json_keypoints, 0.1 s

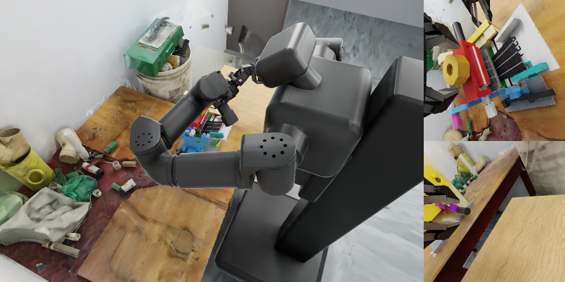R 374 -277 82, 41 70 -59, -78 -6 -62, 33. L 361 -83 247, 50 -18 -85, 36 93 2, 72. Camera -1 540 1028, 25 -52 -82, -90 -44 0
{"right": {"points": [325.4, -360.5, 152.7, 395.2, -275.1, 98.5, 353.4, -278.4, 65.6]}, "left": {"points": [301.4, -62.2, 349.0, 378.0, -40.4, 248.1, 344.9, -126.2, 246.4]}}

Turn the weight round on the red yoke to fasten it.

{"right": {"points": [325.4, -360.5, 152.8, 395.3, -275.0, 98.6, 353.4, -278.4, 65.6]}, "left": {"points": [301.2, -61.5, 349.0, 375.7, -44.9, 248.0, 346.5, -120.3, 246.5]}}
